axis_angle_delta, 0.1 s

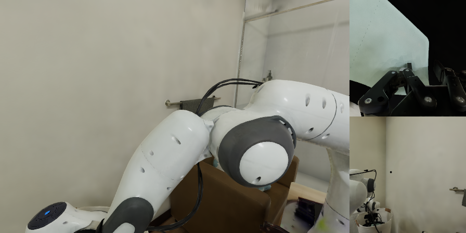R 515 501 -171, 0 -1 -100, -72 69 0, 45. Camera 131 530 458, 64 -73 -24, -75 -66 1

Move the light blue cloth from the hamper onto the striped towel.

position: -0.1 0.0 0.0; rotation: 0.18 0.08 -0.98 0.1; gripper: 0.5
